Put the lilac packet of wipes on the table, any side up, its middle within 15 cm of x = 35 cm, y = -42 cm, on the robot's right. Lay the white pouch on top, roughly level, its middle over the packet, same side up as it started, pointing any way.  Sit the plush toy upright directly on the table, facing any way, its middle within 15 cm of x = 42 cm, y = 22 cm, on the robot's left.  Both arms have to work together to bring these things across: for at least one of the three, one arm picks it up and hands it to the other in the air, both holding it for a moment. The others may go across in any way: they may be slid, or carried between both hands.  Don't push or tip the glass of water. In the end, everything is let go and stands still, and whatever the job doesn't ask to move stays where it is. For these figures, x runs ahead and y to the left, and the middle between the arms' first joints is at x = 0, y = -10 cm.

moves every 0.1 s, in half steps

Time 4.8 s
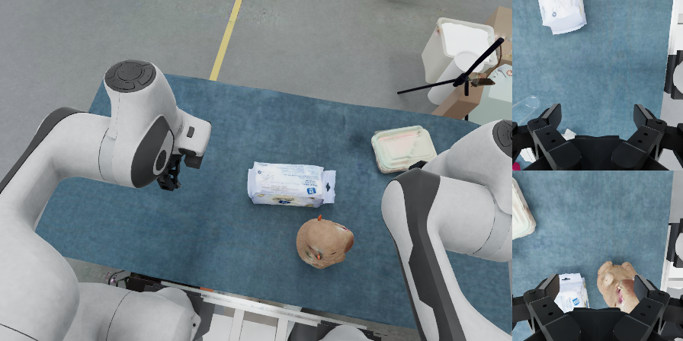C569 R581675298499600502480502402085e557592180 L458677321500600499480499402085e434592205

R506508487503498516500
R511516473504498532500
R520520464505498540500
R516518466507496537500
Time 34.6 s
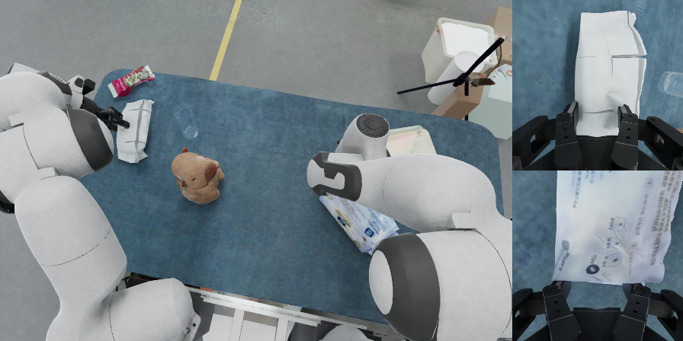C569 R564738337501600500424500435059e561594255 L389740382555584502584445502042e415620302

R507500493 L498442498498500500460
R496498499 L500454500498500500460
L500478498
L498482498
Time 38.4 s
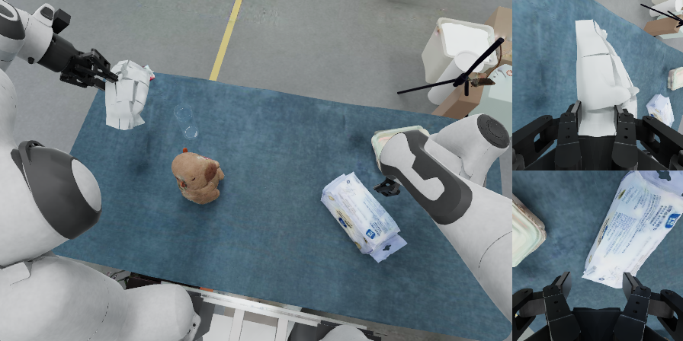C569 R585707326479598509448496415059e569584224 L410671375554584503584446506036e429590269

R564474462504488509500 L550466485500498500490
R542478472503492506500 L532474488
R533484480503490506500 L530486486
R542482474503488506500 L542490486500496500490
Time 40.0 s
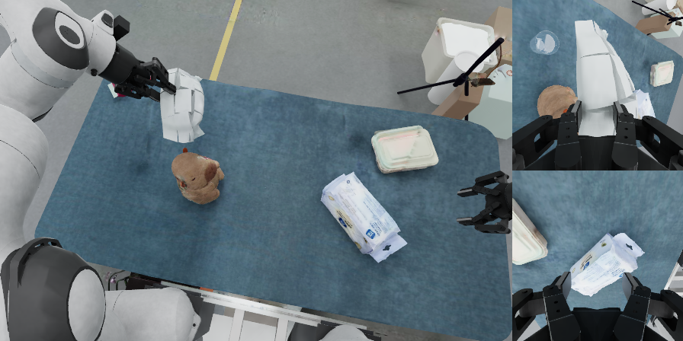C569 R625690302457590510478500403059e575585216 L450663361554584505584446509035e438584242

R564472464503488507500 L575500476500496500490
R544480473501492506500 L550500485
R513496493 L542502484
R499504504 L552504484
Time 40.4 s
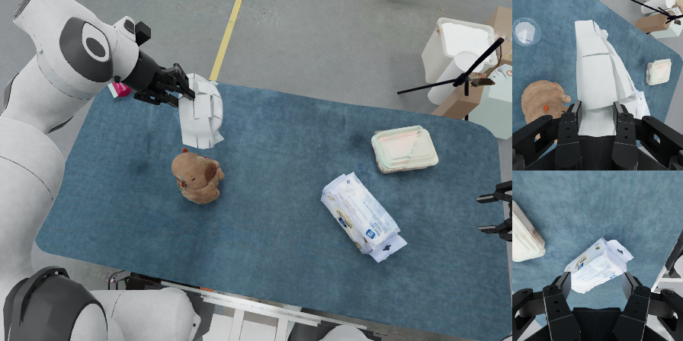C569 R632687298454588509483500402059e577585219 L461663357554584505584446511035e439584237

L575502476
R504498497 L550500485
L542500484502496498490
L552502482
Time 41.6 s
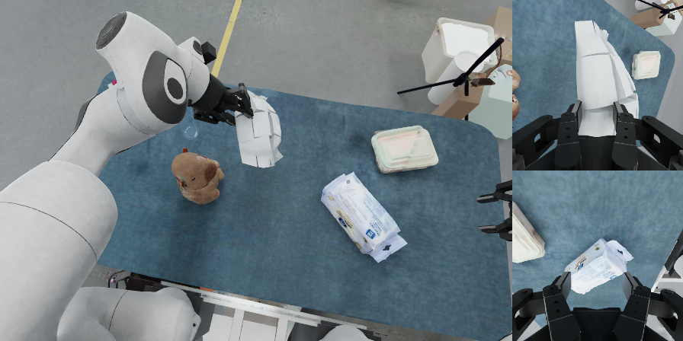C569 R632686297454588508482500402059e577585219 L493663346553584507583446513035e442585226

L575504476
L550502485
L539504489502496498490
L550506483
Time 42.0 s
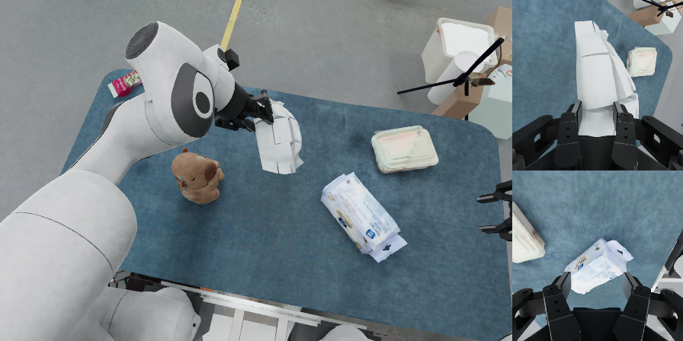C569 R632686297454588508482500402059e577585219 L506664342553584508583446514035e443585225

L572510474
L546508483
L539508489502496500490
L548512487
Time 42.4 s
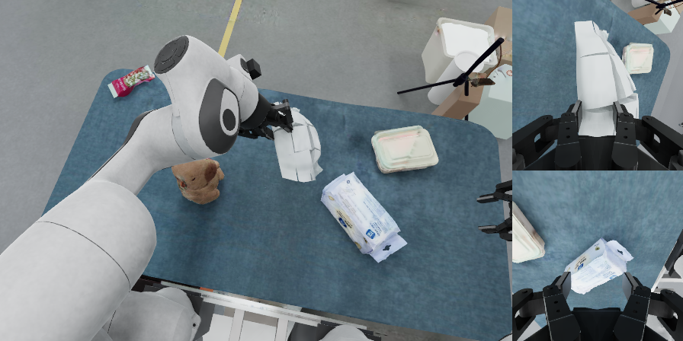C569 R632686297454588508482500402059e577585219 L517665338553584509583446515035e444585224

L573518476
L546512487
L537514491500496498490
L548516487
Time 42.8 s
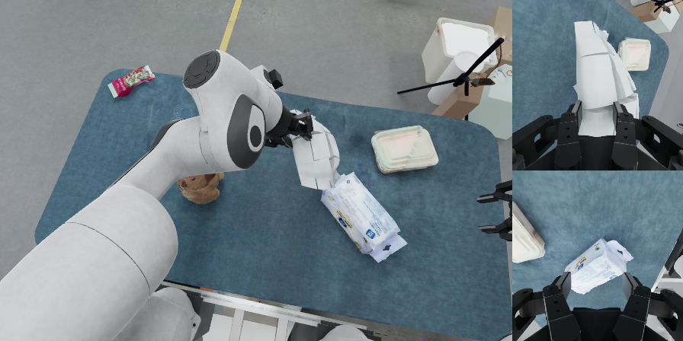C569 R632686297454588508482500402059e577585219 L528668334553584509583446516035e445585226

L571524478
L547514489
L537514493
L546520487502496500490
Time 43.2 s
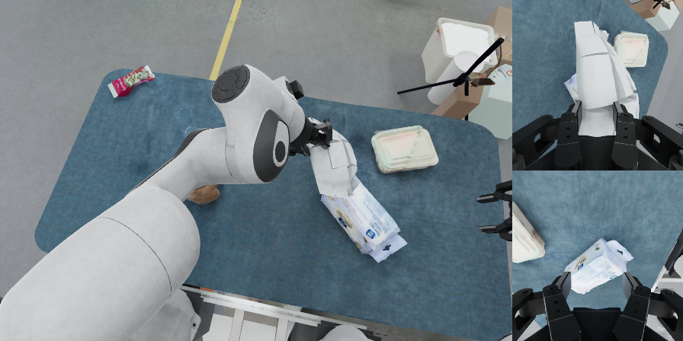C569 R632686297454588508482500402059e577585219 L538672331553584509583446516035e447585229

L569530477
L546520487
L535516493
L545522492
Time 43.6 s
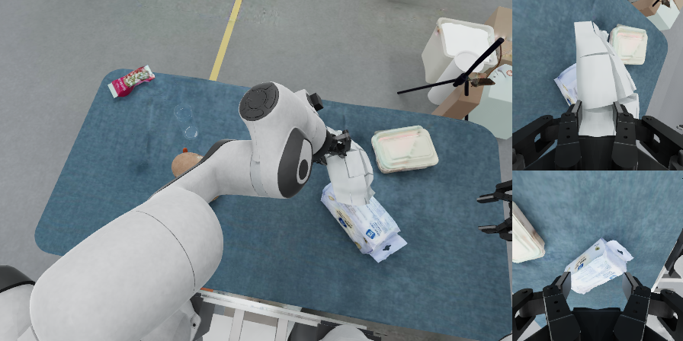C569 R632686297454588508482500402059e577585219 L548677327553584510583446517035e450585233

L567534479500496500490
L545524490
L537520493
L544522488
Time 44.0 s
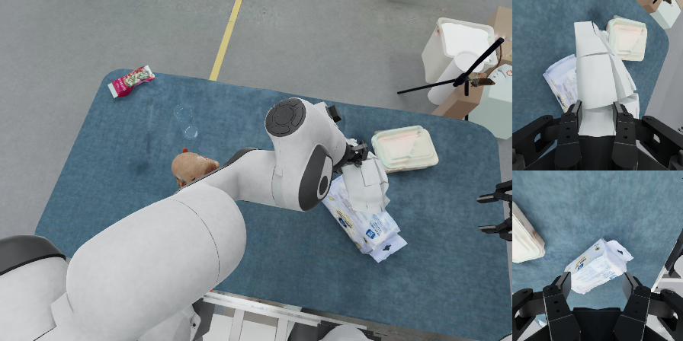C569 R632686297454588508482500402059e577585219 L559682324553584511582446518035e453585240

L567534479
L545524490
L538520495502496500490
L544522488
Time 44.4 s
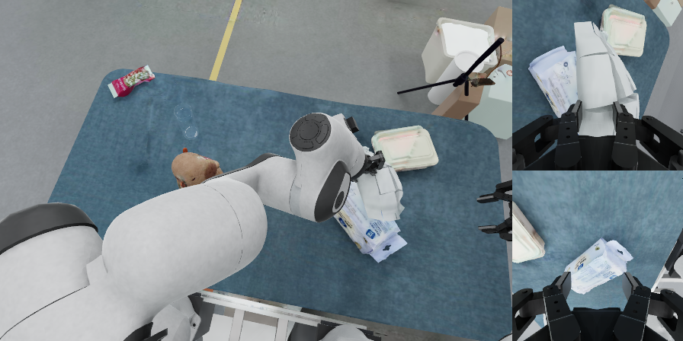C569 R632686297454588508482500402059e577585219 L567686321552584511582446519035e457586247

L563532478
L545524490
L530516498
L527512493500498500490
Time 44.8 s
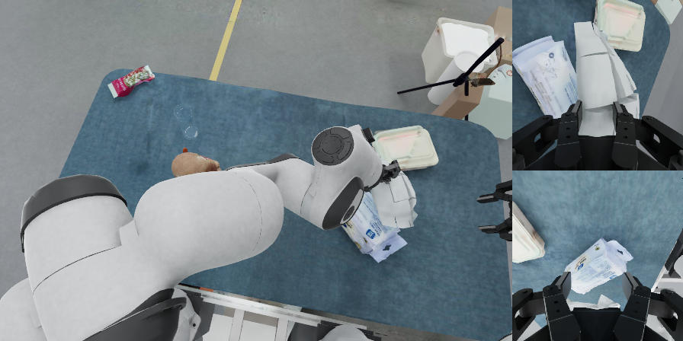C569 R632686297454588508482500402059e577585219 L578692317552584511582446519035e461588256

L532516488
L526516495
L518510501
L516506497
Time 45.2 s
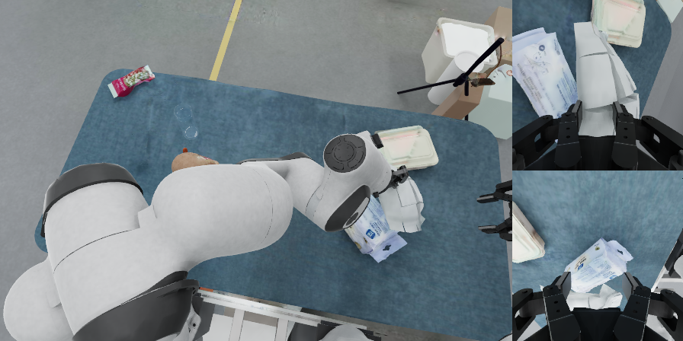C569 R632686297454588508482500402059e577585219 L583694316552584511582446520035e464590260

L513506495
L512508498502498500490
L512508500
L516508497
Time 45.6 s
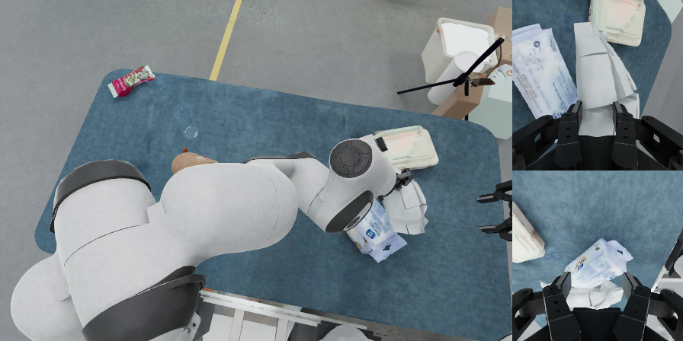C569 R632686297454588508482500402059e577585219 L585696315552584512582446520035e465591261

L510504498
hold
hold
hold
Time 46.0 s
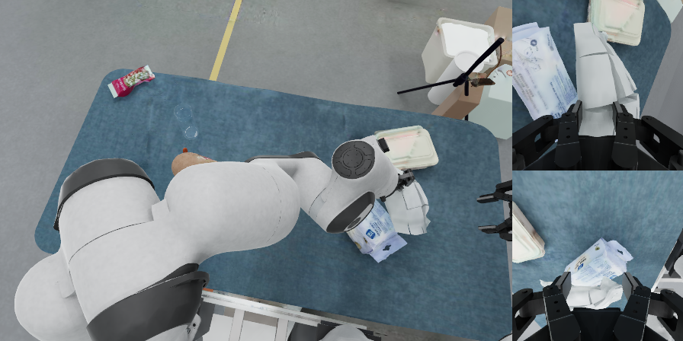C569 R632686297454588508482500402059e577585219 L586696315552584512582446520035e466591262

hold
hold
hold
hold
L496522499
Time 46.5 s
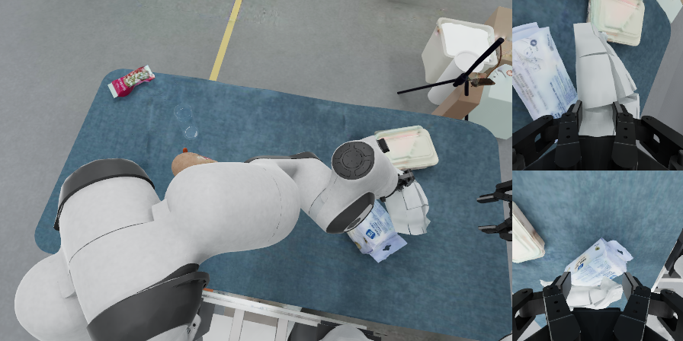C569 R632686297454588508482500402059e577585219 L586697315552584512582446520034e466592262

L489546498502498498490
L477554494502498491490
L468542492504500487490
L457526490504500487490
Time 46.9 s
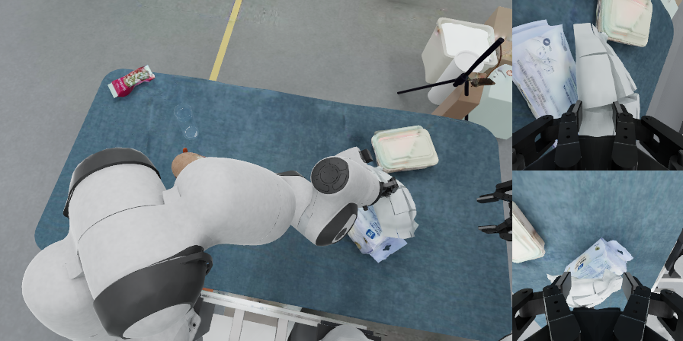C569 R632686297454588508482500402059e577585219 L581706313557581515579441520034e466593268

L459524489502500487490
L463526489501500486490
L466528490503502485490
L472528491503502485490
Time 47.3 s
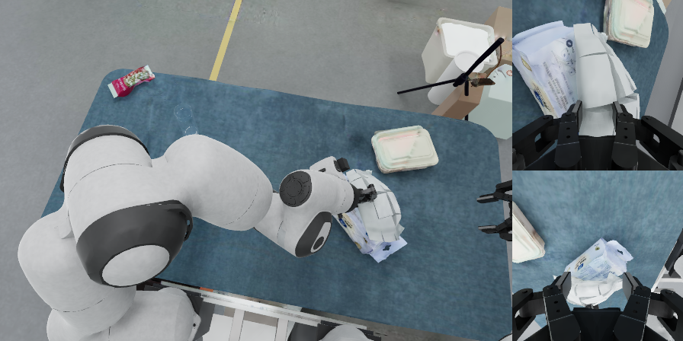C569 R632686297454588508482500402059e577585219 L573712312564575516573434518034e459597279

L478524490503500485490
L489512496502500489490
L491512498500500492490
L493512497500500492490
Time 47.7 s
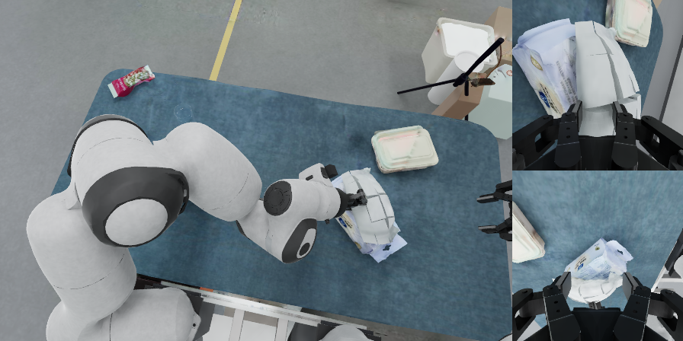C569 R632686297454588508482500402059e577585219 L570715311568571517569430517034e457602288

L491516498502500489490
L491512498501500494490
L496506499501500496490
L496506499501502496490
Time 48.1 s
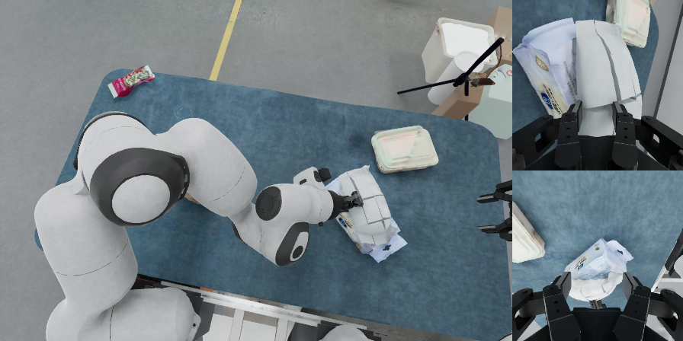C569 R632686297454588508482500402059e577585219 L568717310572567518565426517034e455607294

L493512497501502494490
L492516500500500492490
L494510501498502498490e512492490
L498504498e514488485
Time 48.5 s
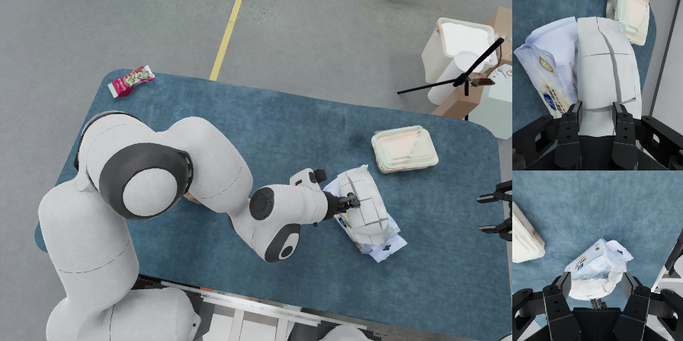C569 R632686297454588508482500402059e577585219 L567719310574565517563424515034e455609296

hold
hold
hold
hold
L500500500498498500522
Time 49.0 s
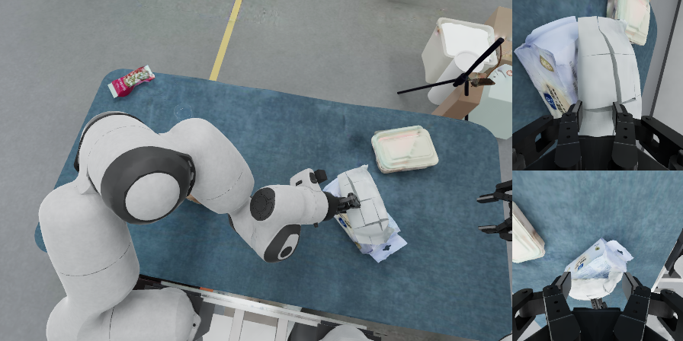C569 R632686297454588508482500402059e577585219 L567719310574565517563424516034e456608295

L500498500498498502522
L498496500499500504522
L500492502501500504515
L500490502500500502506
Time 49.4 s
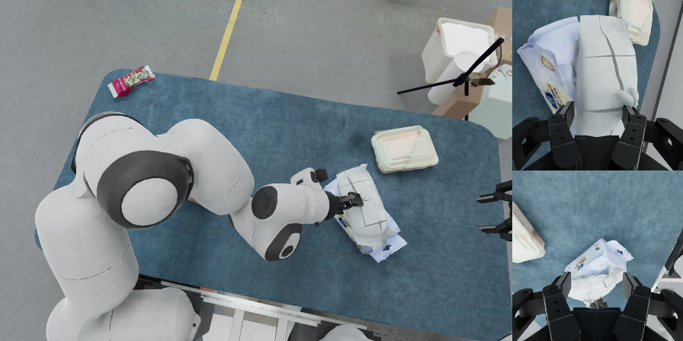C569 R632686297454588508482500402059e577585219 L567719310572567517565426516056e456606293

L500492500500500502500
L491486498498500502500
L485476497499498504500
L473464495
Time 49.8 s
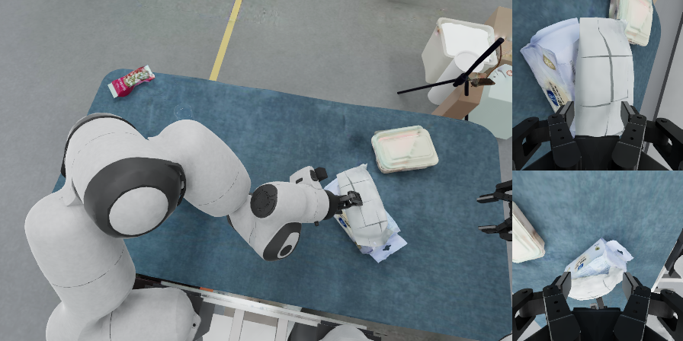C569 R632686297454588508482500402059e577585219 L565716310571568516566427517056e453602289

L468456492
L466446492500500502500
L468438494499500504500
L472430493
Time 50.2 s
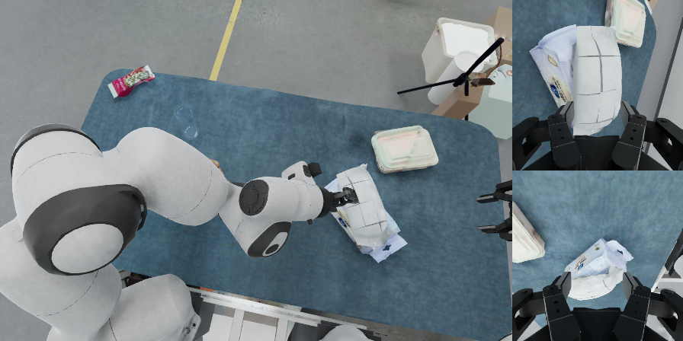C569 R632686297454588508482500402059e577585219 L559706308570569517567428518056e445595279

L470428493499500504500
L479458496
L491484498
L503500493
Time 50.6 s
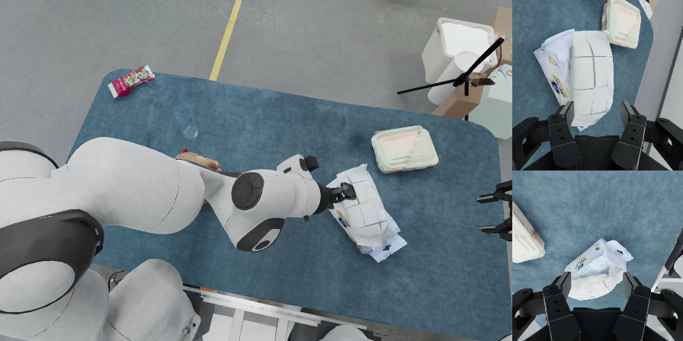C569 R632686297454588508482500402059e577585219 L556697308569571516569429518056e435590270

L503500495
hold
hold
hold
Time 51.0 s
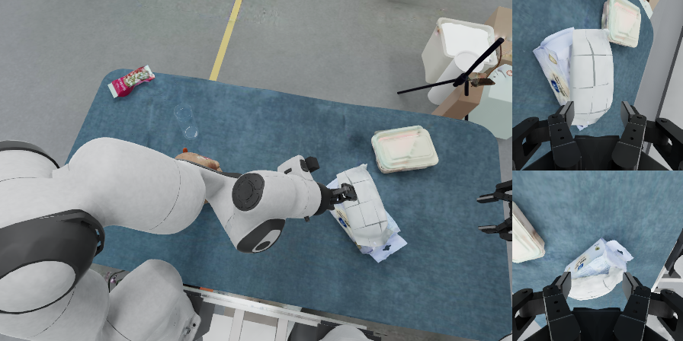C569 R632686297454588508482500402059e577585219 L556697307569571516568429518056e436590270

hold
hold
hold
hold
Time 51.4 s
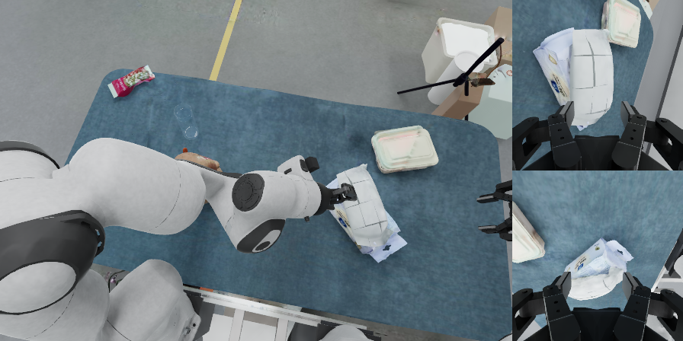C569 R632686297454588508482500402059e577585219 L556697307569571516568429518056e436590270

hold
hold
hold
hold
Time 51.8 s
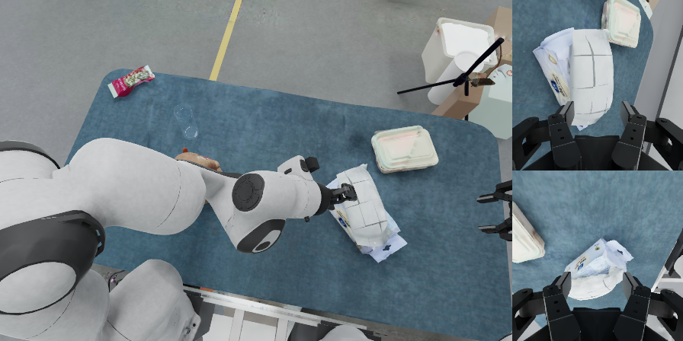C569 R632686297454588508482500402059e577585219 L556697307569571516568429518056e436590270

done
